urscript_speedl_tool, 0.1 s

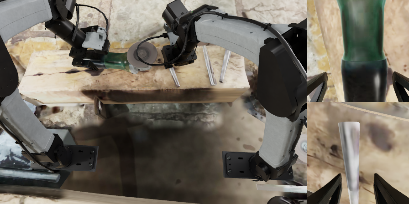R 60 620 324, -20 98 3, 94 18 29, 50. L -208 598 350, 39 92 -5, -20 3 -98, 98. Camera 787, -2 96 28, 100 2 0

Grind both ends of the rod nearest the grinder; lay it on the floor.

speedl(in_tool([0.004, -0.010, -0.033, 0.00, 0.00, 0.00]), a=5) # right
rq_move(126) # right
speedl(in_tool([-0.002, -0.002, -0.002, 0.00, 0.00, 0.00]), a=5) # left
rq_move(0) # left
